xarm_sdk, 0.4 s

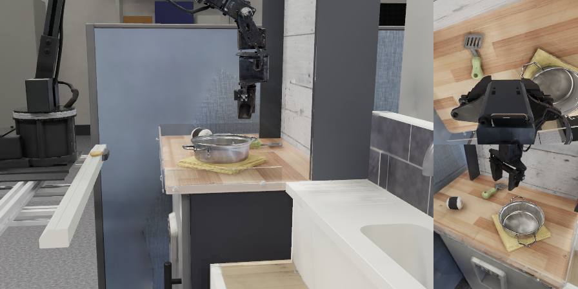R 328 25 79, 4 10 -99, -29 -95 -10, 43. Camera 163 -786 178, 14 97 -19, 99 -14 0
arm.set_servo_cartesian([328.1, 25.4, 79.0, -174.0, -0.4, -16.9])
arm.set_gripper_position(658)

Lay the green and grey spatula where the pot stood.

arm.set_servo_cartesian([347.0, 65.6, 71.1, -176.5, -0.1, -18.1])
arm.set_gripper_position(665)
